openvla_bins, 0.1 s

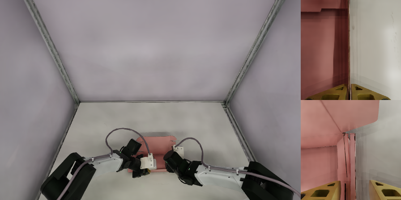R 115 334 822, -15 12 98, 98 14 14, 25. L -9 373 800, 63 54 56, 3 70 -71, 1. Camera 861, 1 -70 -71

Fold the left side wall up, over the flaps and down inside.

127 128 128 127 128 128 67 128 128 128 128 128 128 0
